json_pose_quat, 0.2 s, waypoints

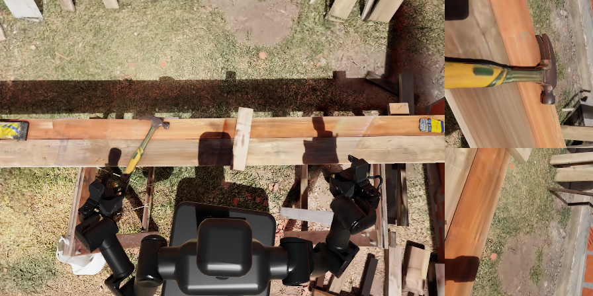R 360 -429 200, 75 33 -58, 39 -92 -2, 105. L 307 432 75, 75 -37 -54, -45 -89 -1, 71. Camera 149 5 1471, 20 0 -98, 0 -100 0
{"right": {"position": [0.360, -0.429, 0.200], "rotation": [0.101, -0.871, -0.173, -0.449], "gripper": 0.105}, "left": {"position": [0.307, 0.432, 0.075], "rotation": [0.106, 0.854, -0.206, 0.466], "gripper": 0.071}}

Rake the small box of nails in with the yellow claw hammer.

{"left": {"position": [0.312, 0.430, 0.050], "rotation": [0.115, 0.853, -0.212, 0.462], "gripper": 0.064}}
